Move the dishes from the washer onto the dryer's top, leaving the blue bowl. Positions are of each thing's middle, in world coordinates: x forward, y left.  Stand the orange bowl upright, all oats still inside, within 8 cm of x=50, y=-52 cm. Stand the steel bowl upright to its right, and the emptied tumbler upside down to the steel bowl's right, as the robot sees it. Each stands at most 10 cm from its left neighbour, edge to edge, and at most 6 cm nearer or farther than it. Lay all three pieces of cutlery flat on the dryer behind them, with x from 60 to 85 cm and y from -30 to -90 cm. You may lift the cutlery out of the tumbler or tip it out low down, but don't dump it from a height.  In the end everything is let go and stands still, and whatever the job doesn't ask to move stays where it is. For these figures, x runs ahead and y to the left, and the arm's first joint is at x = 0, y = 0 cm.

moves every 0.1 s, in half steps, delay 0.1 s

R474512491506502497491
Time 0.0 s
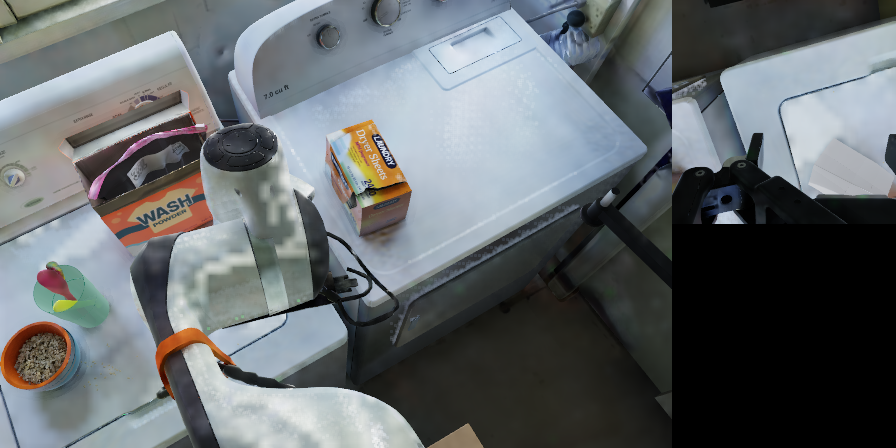C564 R477696315497600492403495475088e519602210

R450526481511506496491
R433534476515508493493
R420538472517510495491
R420536472518512497491
R420534476518512499493
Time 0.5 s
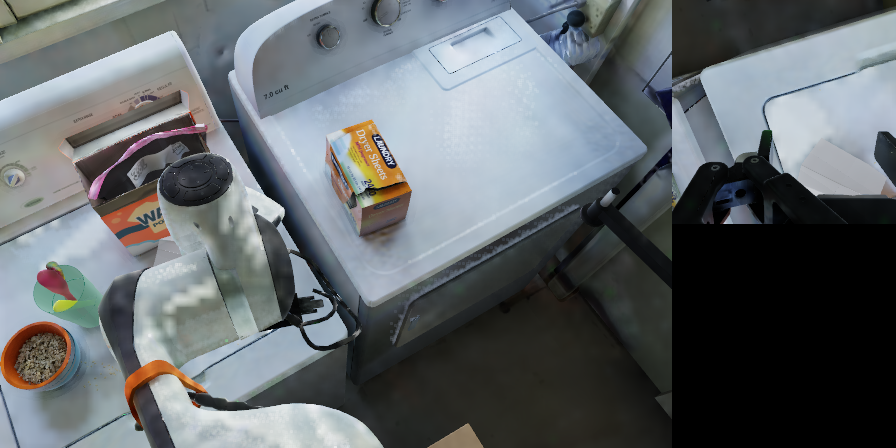C564 R467701312499600497403499477072e518602209

R421534480514512501491
R420534482513512504491
R418534484511514506494
R412536487507514507491
R406538489506514509491
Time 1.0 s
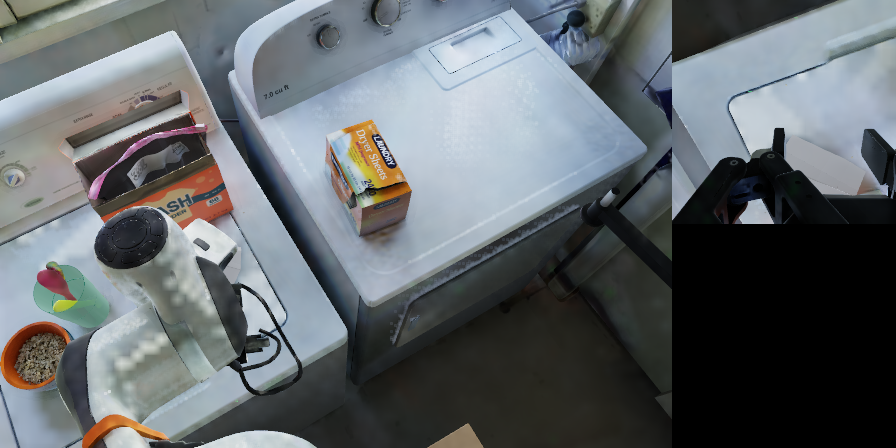C564 R451707307499600505401500483059e516602210

R404538489504514509493
R401538492502514510491
R399536492500516510491
R397534494498516513494
R394532497496516513491
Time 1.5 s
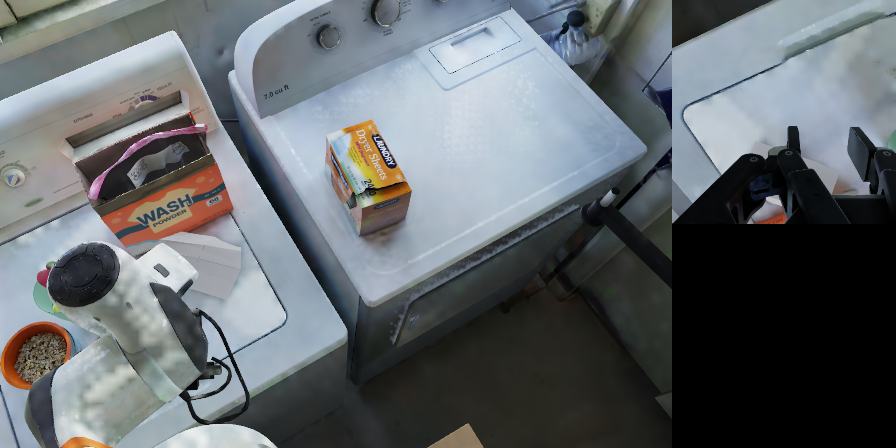C564 R436714304495600508401496489041e511602216

R392530499496514511491
R390530500494514511493
R388532500494514509500
R388532500494516509500
R389532502494516509500
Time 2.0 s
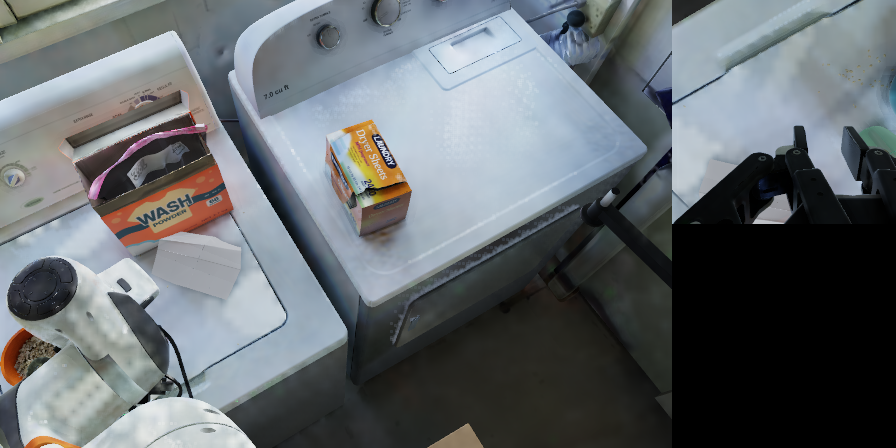C564 R419720302490599507401490497032e504603225

R389532504494514509500
R397530506493514507500
R408528509495512507500
R420524508495510505500
R441516511496508503500
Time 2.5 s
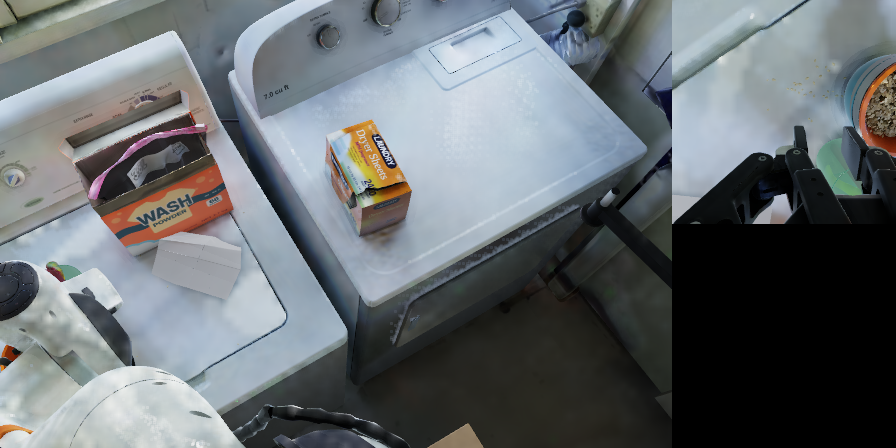C564 R402726301486599503401486505032e496606235

R449512509498506502500
R455508510500506502500
R459506508500506502500
R463506507500506502500
R465504506
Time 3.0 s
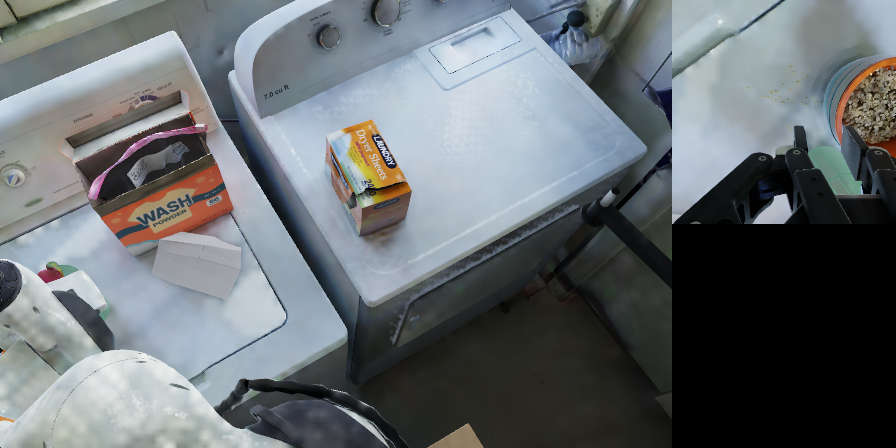C564 R395729300485599502402485508032e492608240

R467504508501504504500
R467504508
R469504508500504502500
R475504507
R479502506
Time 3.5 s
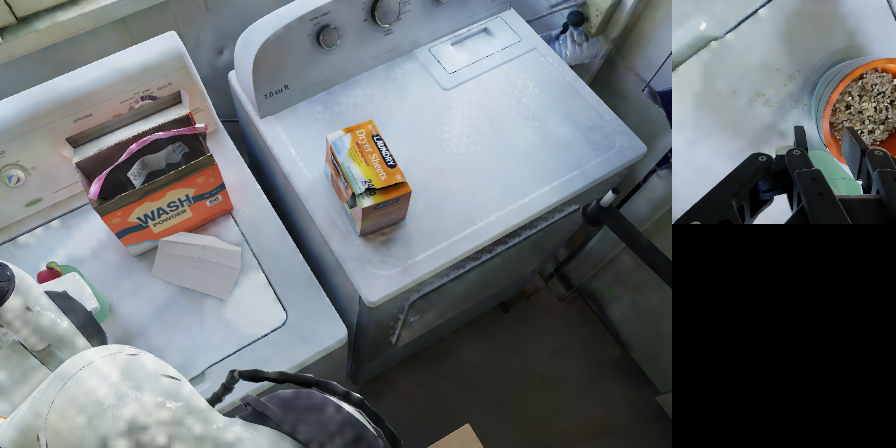C564 R392730300484599501402484509032e490609242

R483500507
R487498506
R487496508
R489496506
R489498506
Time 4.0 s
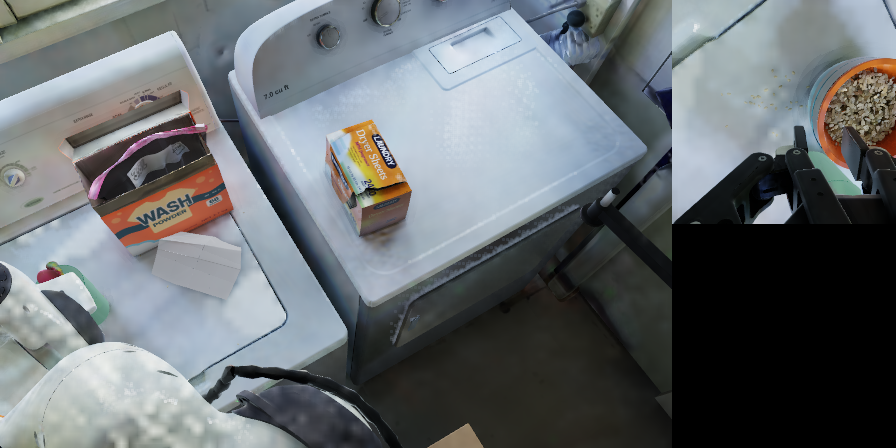C564 R390730301483599501402483510032e489610242

R492500503
R496500503
hold
hold
hold
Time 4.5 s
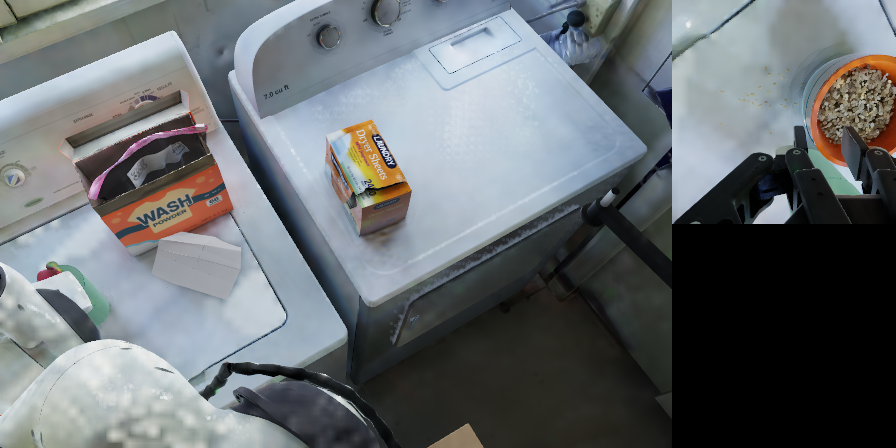C564 R389730301483599502402483510032e488611243

hold
R494524503
R487548508
R485562509
R487568506
R491556506
R493540505
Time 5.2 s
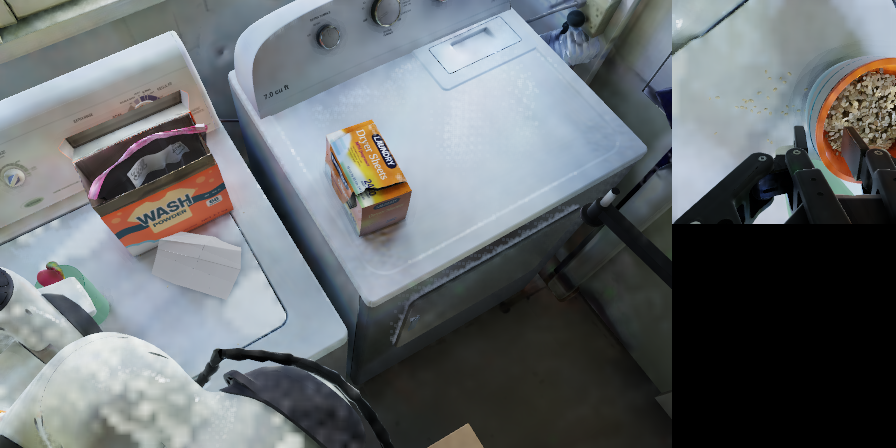C564 R388738302484599501402484510032e486613247

R495522507
R495508507
R497502505
R499498504
R499500504500502502468
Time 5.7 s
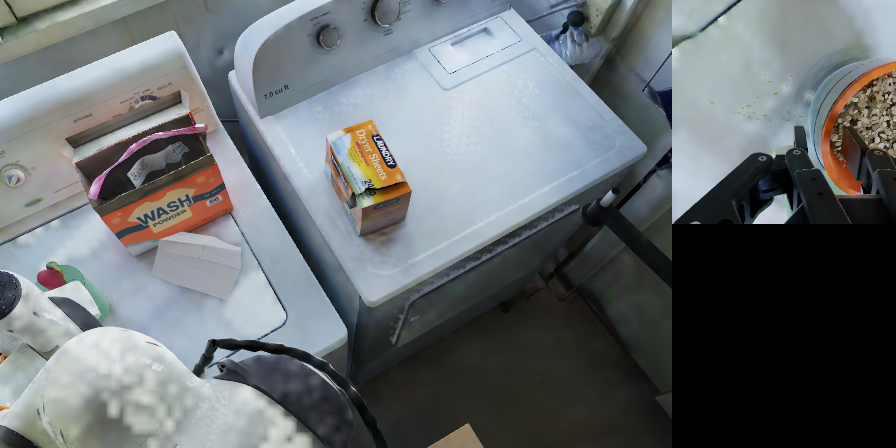C564 R387742302484599501402484510032e484615249

R499500504500502502468
R500500502500500502471
R500500500500500502481
R500500498500500500491
R502500498500500500493
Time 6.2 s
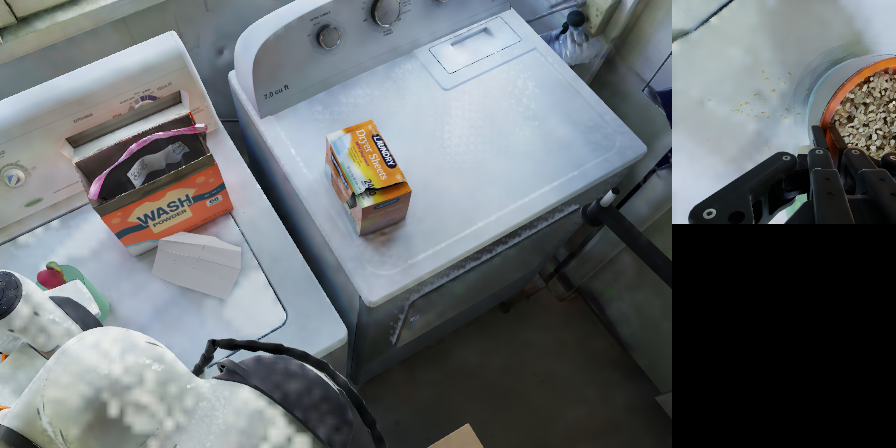C564 R387742303483599502402483511007e484615249

R502500498500500500493
R502500498500500500493
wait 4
R502490498
R502478498
R501456496499500504493
R499432496499500508493
R493408483501500516493
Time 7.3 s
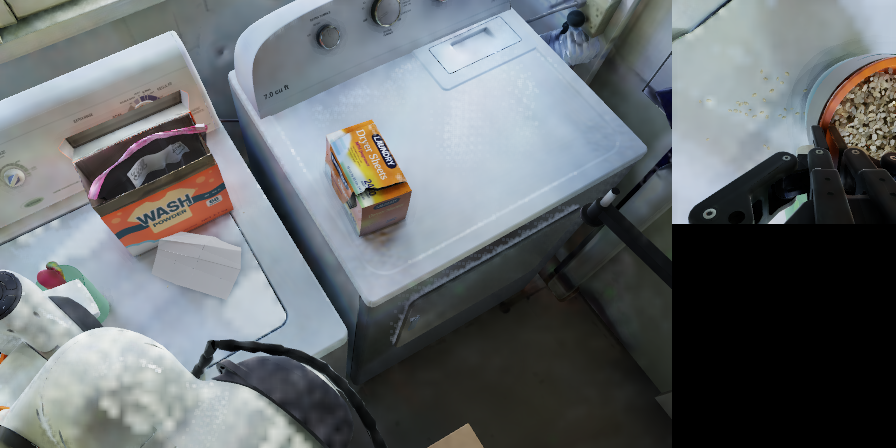C564 R387741303482598502402482511007e484614248

R488392470502498520493
R497416470503496516493
R508444478504496509493
R517472491503496504493
R516488497
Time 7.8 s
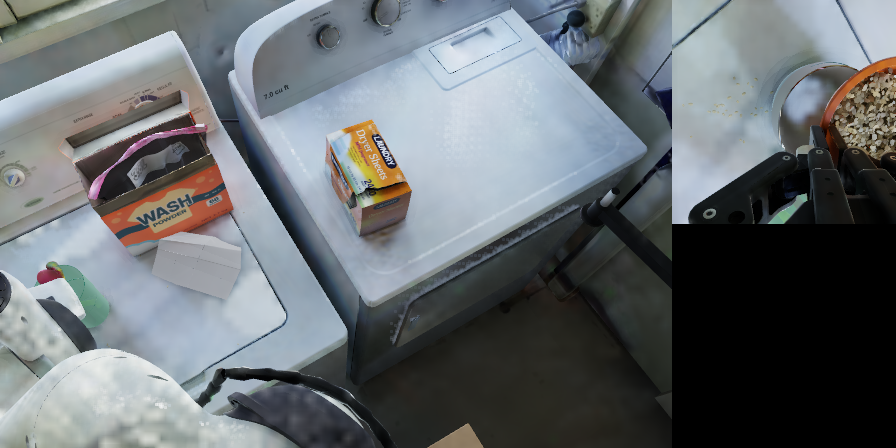C564 R383728299474597503404474512007e488610242

R512492500
R510492500
R508490501
R506490499
R504492497
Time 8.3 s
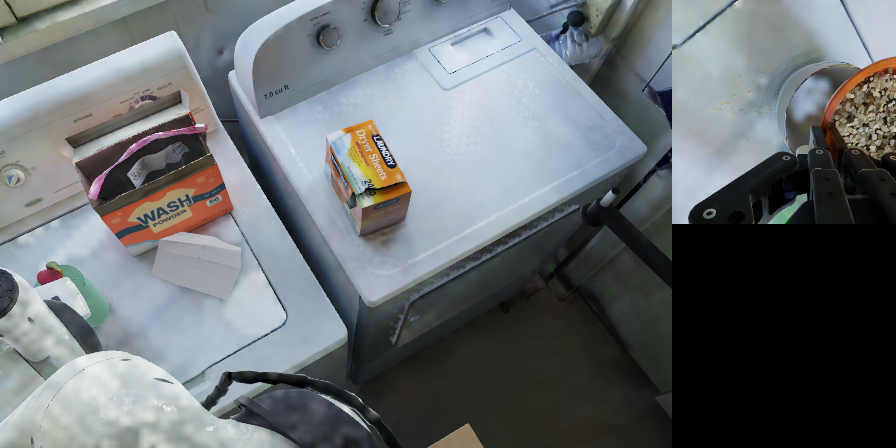C564 R385727299473596503404473511007e490609241

R502496498
hold
hold
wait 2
R524502487500504498493
R552500472499508496493
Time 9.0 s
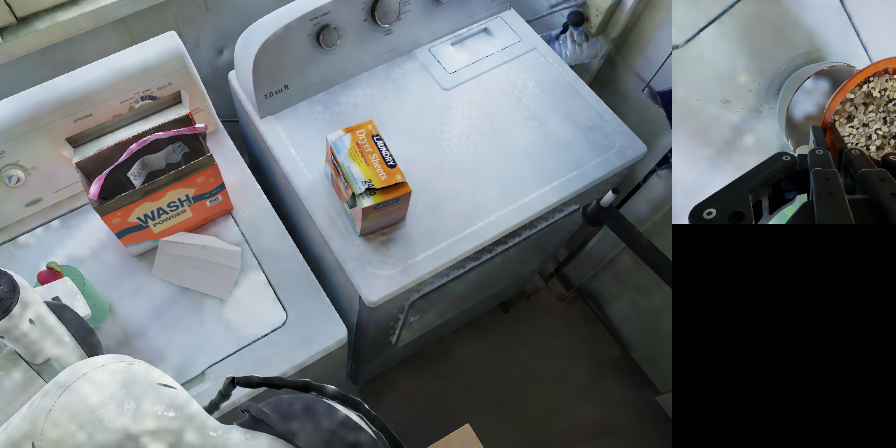C564 R385726299473596503404473511007e491609240

R570500463499510494493
R587494466501516492493
R599492472501520492493
R604490479501524494493
R608492489501528494493
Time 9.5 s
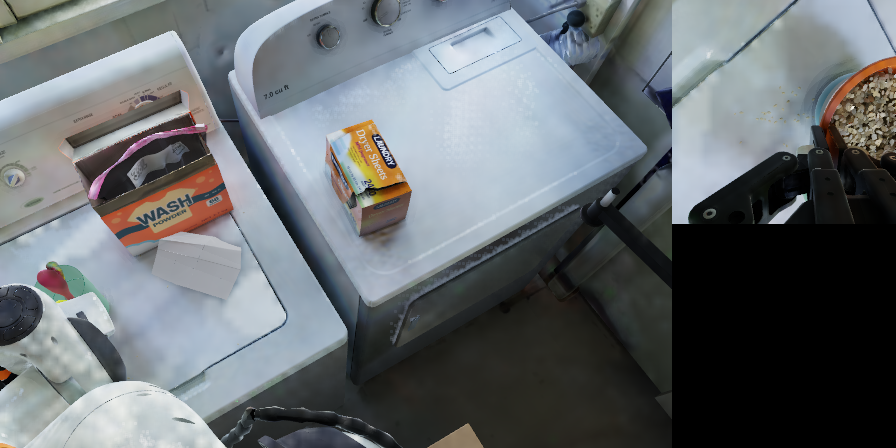C564 R397727294477597503404477517007e496606233

R609492498501532494493
R607492505501532496493
R604494514500534498493
R603494520500534498493
R600494525500536498493
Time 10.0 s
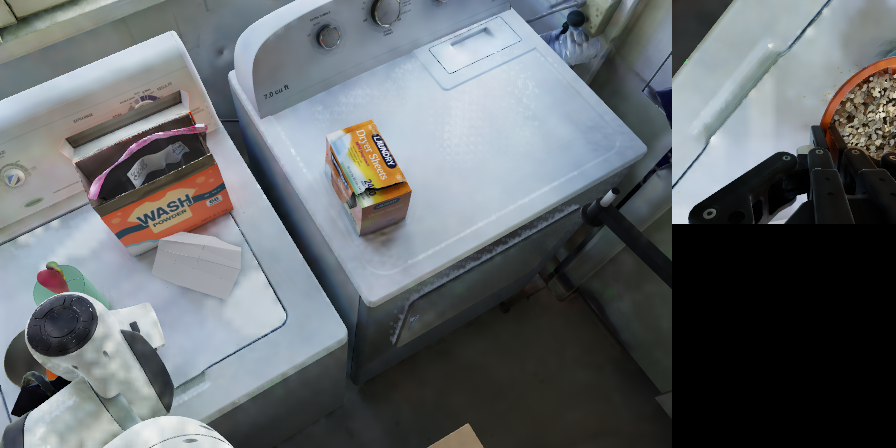C564 R416728295481598506407480532007e503603223

R597494529502536498493
R593494532502536500493
R591494532502534500493
R590494537502534500493
R588494539502536502493
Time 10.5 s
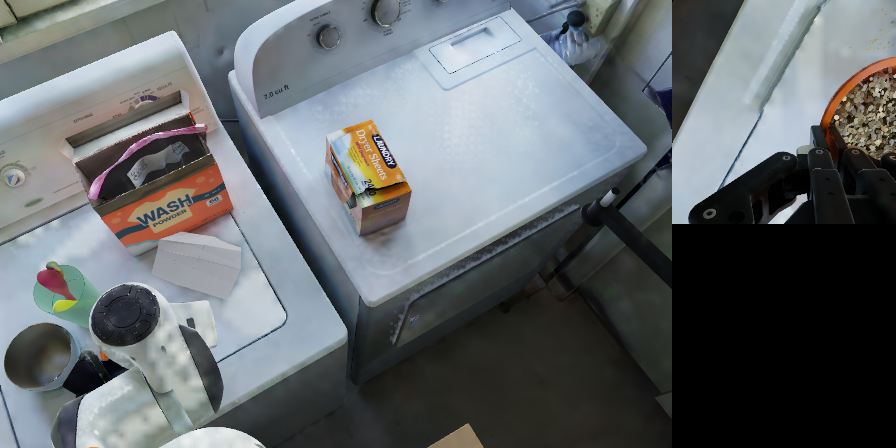C564 R435728300484598509415481549007e508602217

R586494539502536502493
R587494541502536502493
R587496541500534500493
R587496541502534500493
R587496543502534500493
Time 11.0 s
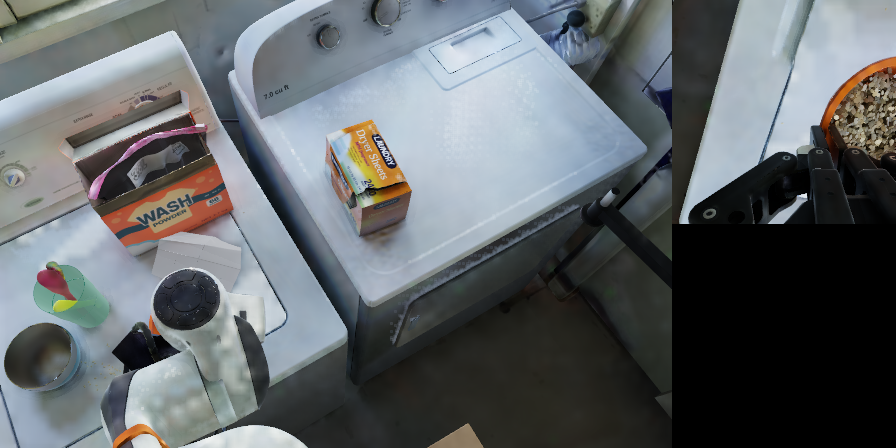C564 R452728308485598512427481565007e511602214

R587496543502534500493
R589496543502534500493
R589496543502534498493
R591496544502532498493
R591496544504532497493
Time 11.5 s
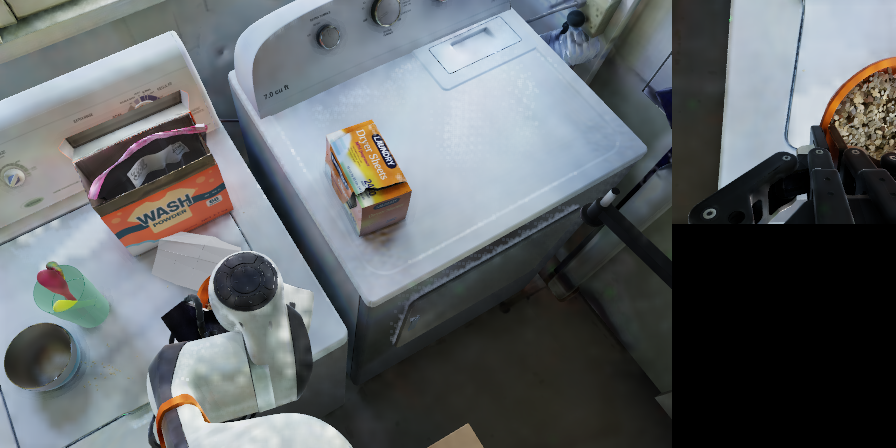C564 R468729315487598514441481579007e512602213

R593498544504532497493
R593498542502532498493
R593500542501532496493
R593500542501532496493
R593502544501532496493
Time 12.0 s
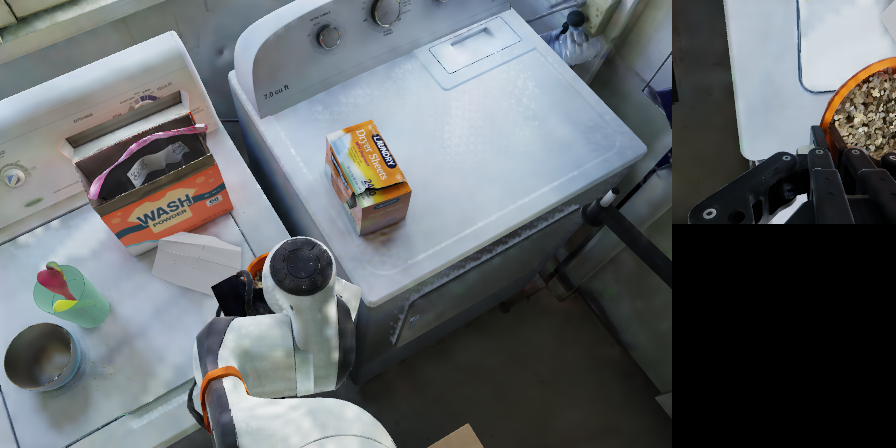C564 R485729321490598517457481588007e513602214

R592504546501532496493
R592506548499532496493
R592508550499534496493
R593508554500534498493
R594508556500534498493
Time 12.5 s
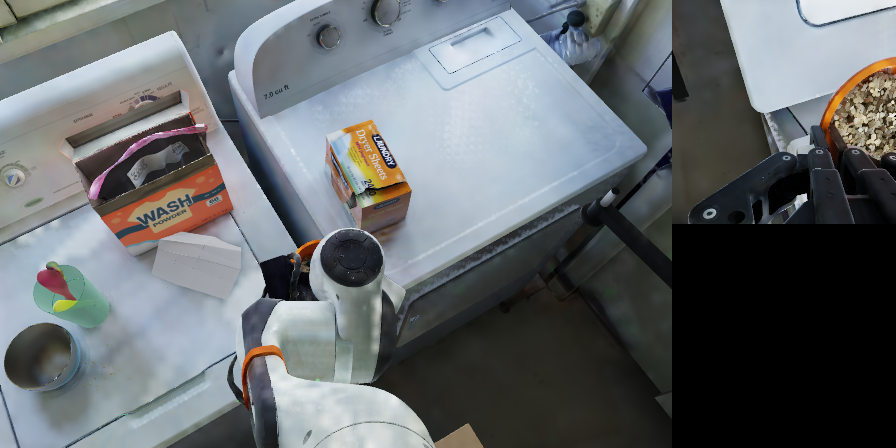C564 R503729326493598519474480595007e513602216

R596510556499532496493
R596510558497532496493
R596512558497532496493
R596514560497534496493
R596516560497534496493
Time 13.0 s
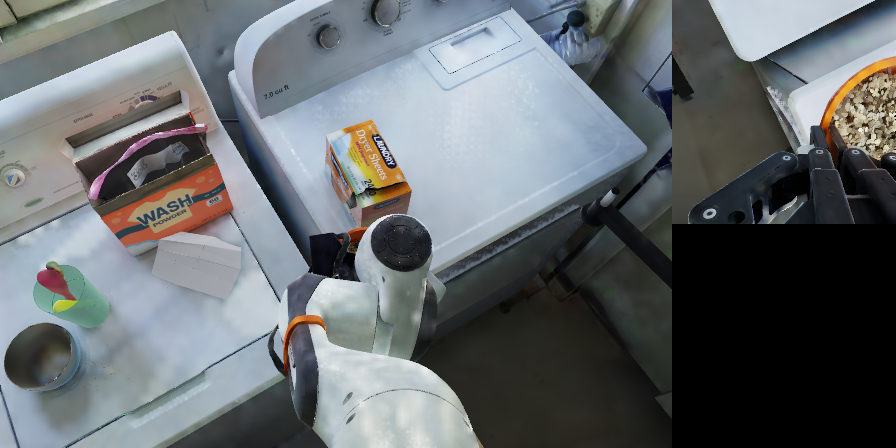C564 R520729332497598520493480598007e515602221

R597518562497534496493
R597518566499532496493
R597520566499532496493
R596522572497532496493
R595524574497532496493
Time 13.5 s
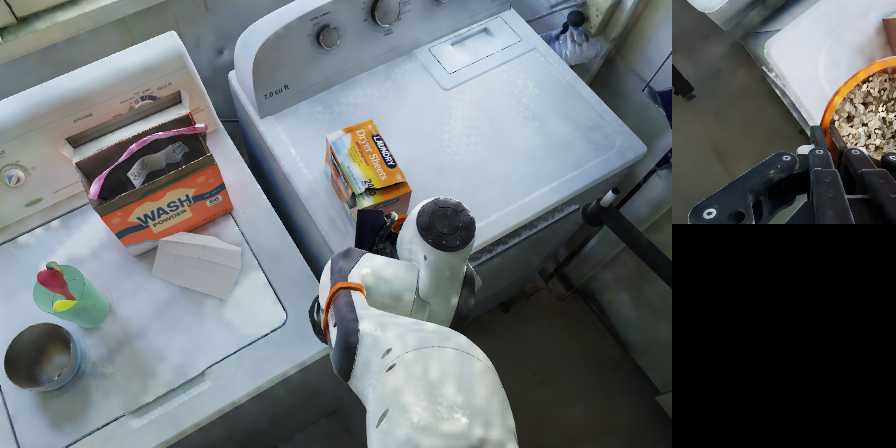C564 R536731339500598520512480597007e517603230

R592526579497530494493
R585532588497528494493
R576536594497524494493
R571540599495522495493
R559546601495518497493
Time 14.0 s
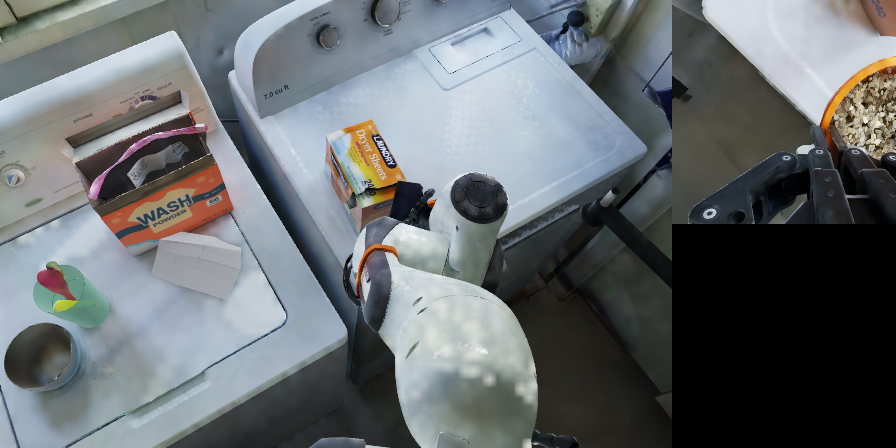C564 R550734350503598520528480594007e520606243

R550550597495516497493
R536544577495512497493
R526548564495510497493
R518546552495508497493
R514544546498506498493
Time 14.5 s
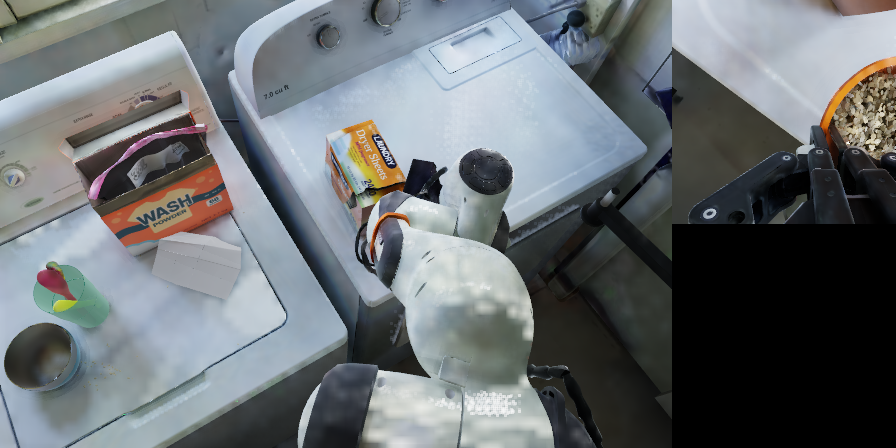C564 R556740362505598519534480592007e523612256

R511542539
R510538533
R507534527
R507532525
R504526524
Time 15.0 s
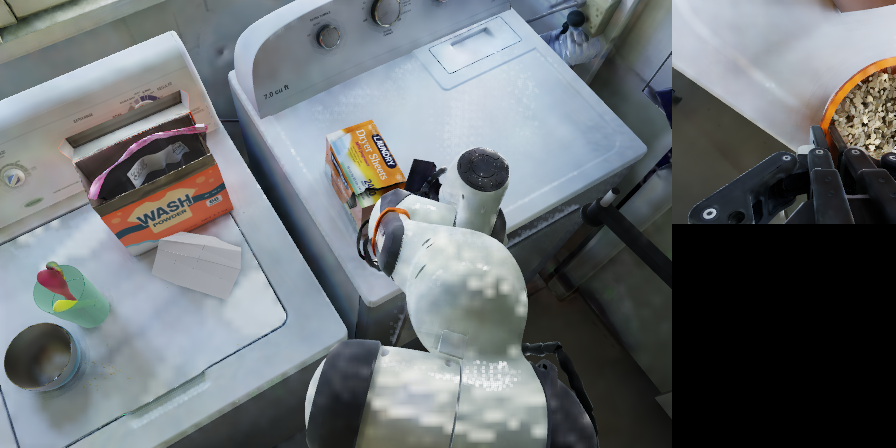C564 R557746364506598518534481592007e524615261

R504526522
R504526522
R504524522
R504520522
R502516522
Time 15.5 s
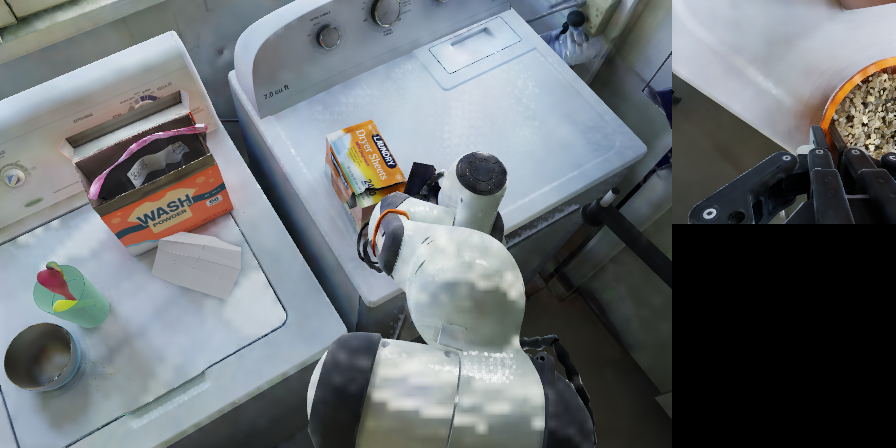C564 R557748365506598518535481592007e524616263

R502514522
R502512520
R501512518
R500510512
R499508506
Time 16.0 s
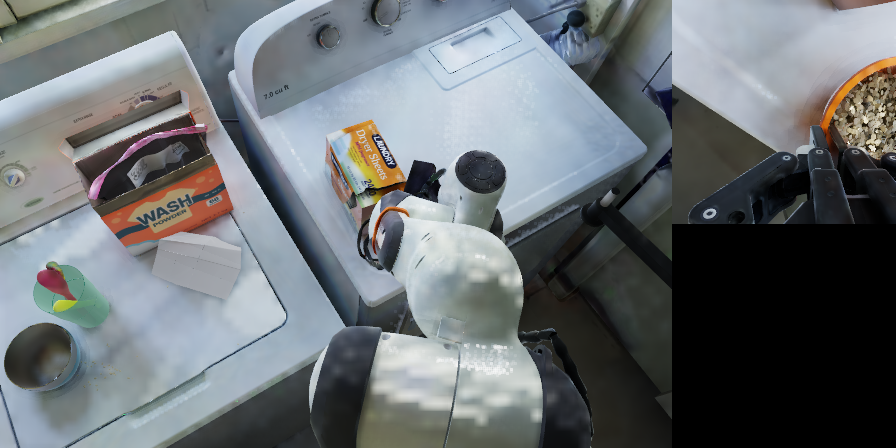C564 R558749367506598519535480592007e525618265

R498506500
R497506496
R499506494
R499506494
R499506494
R499506494498500498517
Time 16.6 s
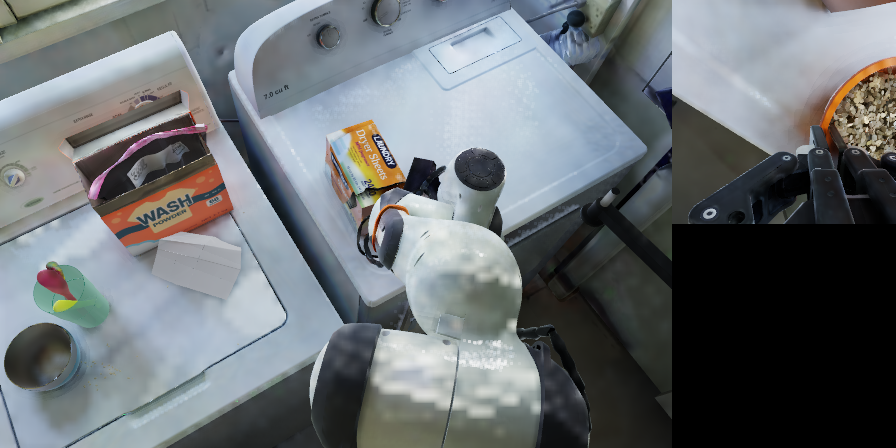C564 R558750368506598519536480591007e525618266

R499506494498500498517
R499504494498500498516
R503498495498500498507
R508488499
R508486501
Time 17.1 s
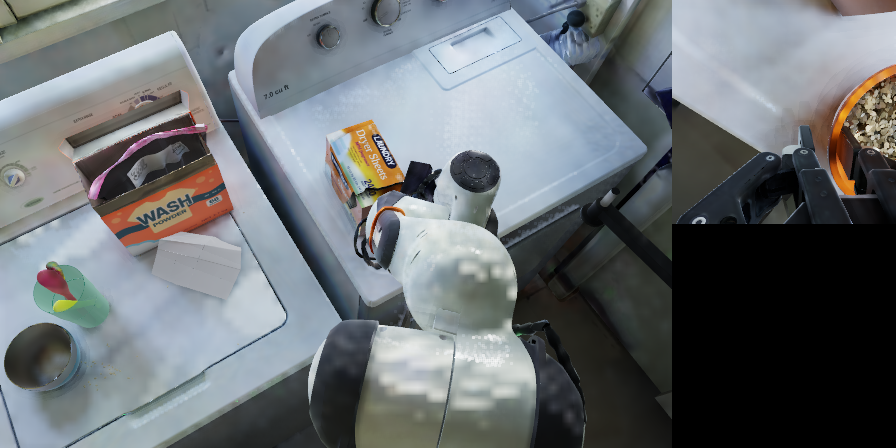C564 R557752367506598517536481591024e524619267

R504486501
R500488500
R497490496
R497492494
R497496492
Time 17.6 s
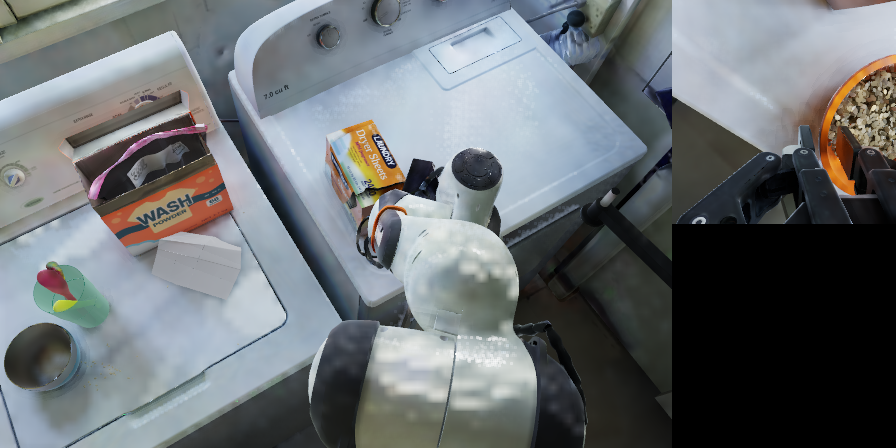C564 R558751368507598518536480591024e524619266

R497474492
R497454492
R486444490500496500500
R477446486500494500500
R451460474500488500500
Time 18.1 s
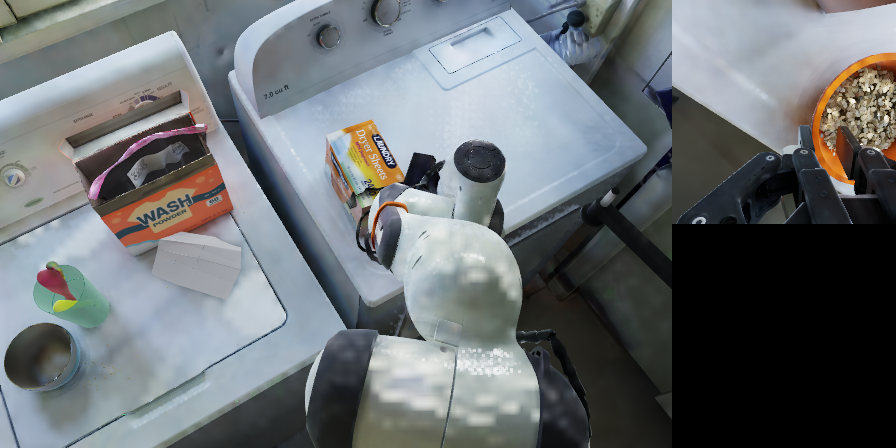C564 R557745368507598518535481592024e524616263

R430474460498482500500
R414484453498480500500
R407488448498476502500
R405488448500476502500
R407488448500474502500
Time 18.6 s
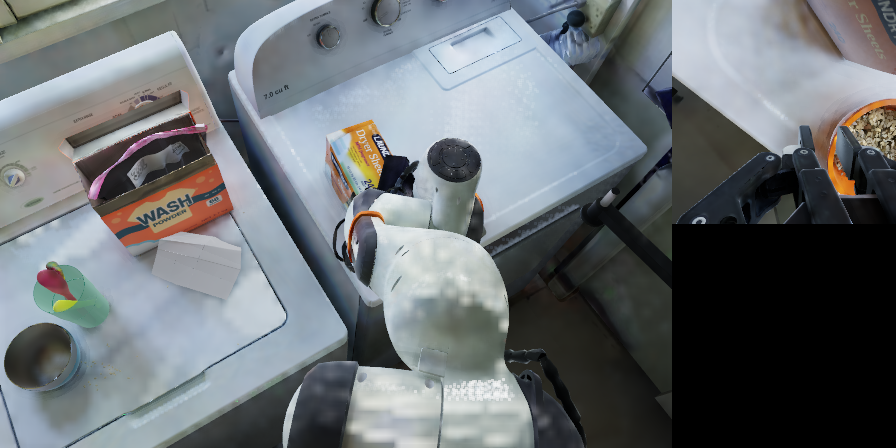C564 R544740364505598518526482595024e520612256

R409490449502472500504
R409490449502472500500
R410492453502472500500
R411494455504472499500
R411494455504472499500
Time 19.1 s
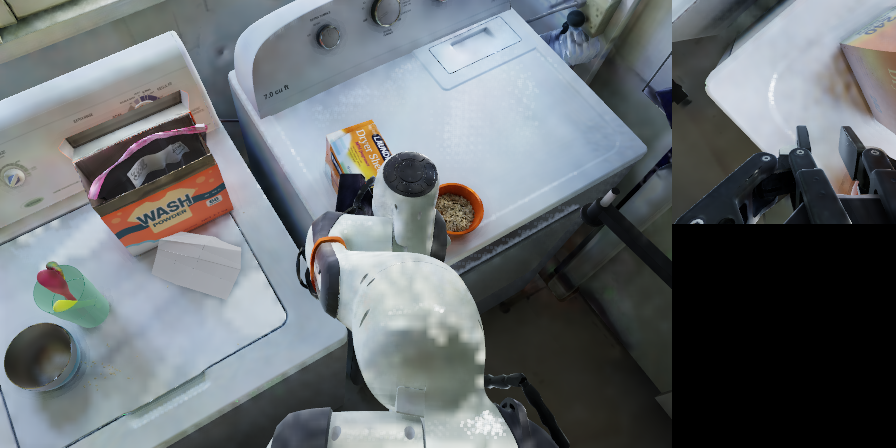C564 R527738356502599516513484598028e516608249

R413494457506470501500
R413494459506470501500
R413494459506472501500
R412496461506472501500
R410496462506472501500
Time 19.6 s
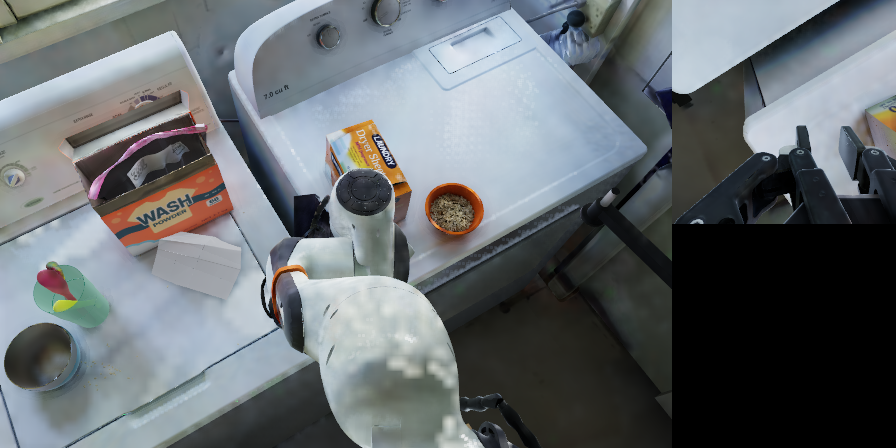C564 R510737348500599516498484599028e514606242

R410496462506472501500
R412496463506472501500
R414498463506472501500
R414498463506472501500
R414498463506472501500
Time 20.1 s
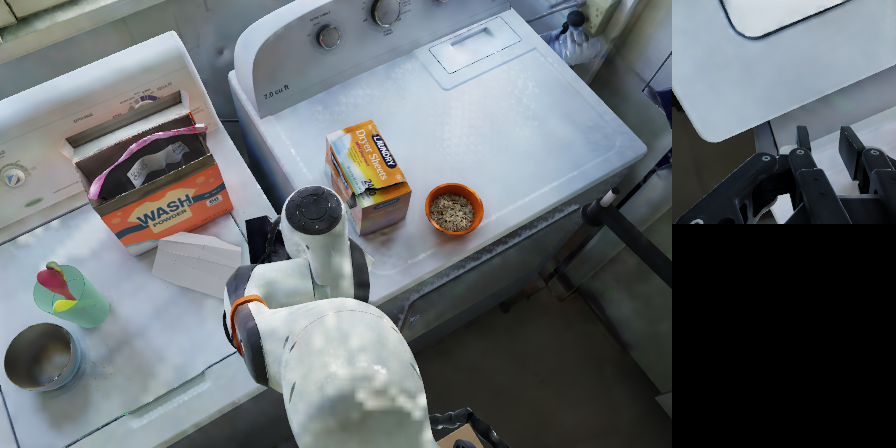C564 R492737340497599515484485598028e511604237

R412498465507472503500
R412498465507472503500
R412498465505472503500
R410498465505472503500
R408498466505472503500
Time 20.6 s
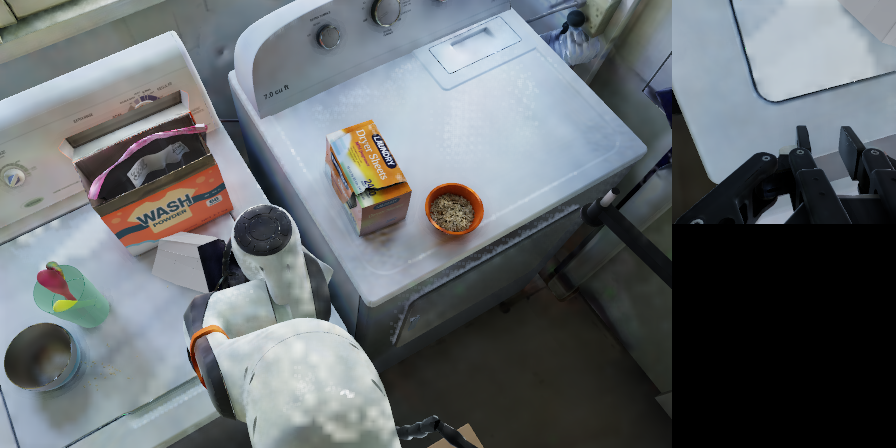C564 R476737333496599515470485594028e509604234

R408500466505472503500
R410500463503472504500
R410500463503474504500
R410500465503474504500
R408498466500474502500
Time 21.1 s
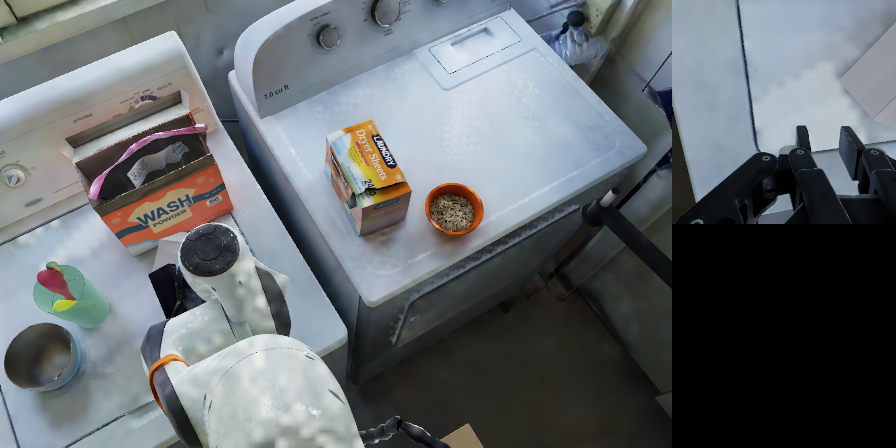C564 R459737326494599514456485588028e506604233

R407498468500474502500
R405498470498474502500
R403500471498474500500
R401502471496474499500
R401504471496474499500
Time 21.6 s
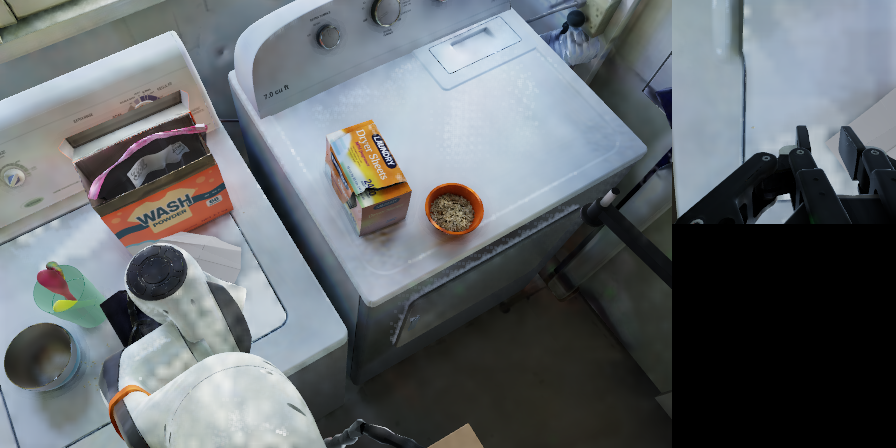C564 R443735318491599513443484581028e504604231

R400506474496474499500
R398508474496474501500
R398510474496474501500
R396510474496476501500
R395510472496474499500
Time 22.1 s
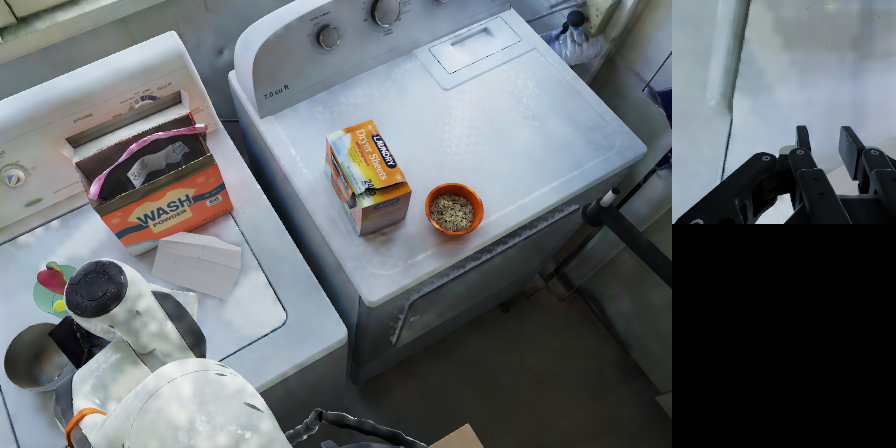C564 R426734311490599511431485571028e500605233

R395508472496476499500
R393508473494476499500
R391508473494476501500
R391508473494476501500
R394510475496478501500
